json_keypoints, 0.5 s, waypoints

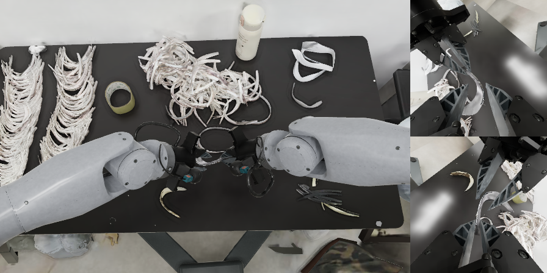R 381 -38 128, 18 58 -80, 79 40 47, 7. L 377 11 128, 16 -61 -78, -75 43 -50, 33. Camera 165 22 925, 33 -2 -94, -6 -100 0
{"right": {"points": [359.6, -106.9, 223.7, 370.3, -43.1, 121.7, 391.8, -32.3, 134.4]}, "left": {"points": [357.2, 84.3, 221.4, 357.0, 22.5, 115.3, 396.6, -0.3, 141.6]}}

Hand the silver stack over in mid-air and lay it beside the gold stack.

{"right": {"points": [360.6, -107.4, 223.7, 374.3, -42.2, 123.4, 390.1, -34.3, 132.7]}, "left": {"points": [356.8, 83.8, 219.1, 369.0, 15.2, 120.9, 384.1, 6.6, 130.9]}}
